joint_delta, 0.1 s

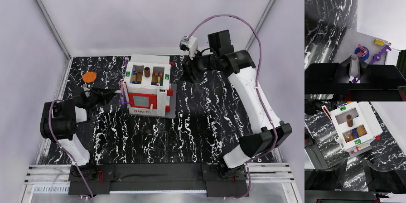R joints 18 90 105 -61 -32 -28, 327 -114 334, 40 69 -61, 87 -50 0, 49. L joints 8 102 32 48 42 -85, 393 230 106, 79 -55 -28, 32 -2 95, 17. Camera -183 11 959, 52 1 -86, 0 -100 -1

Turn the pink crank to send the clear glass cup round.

R500500500500500500499 L510451505447538499483
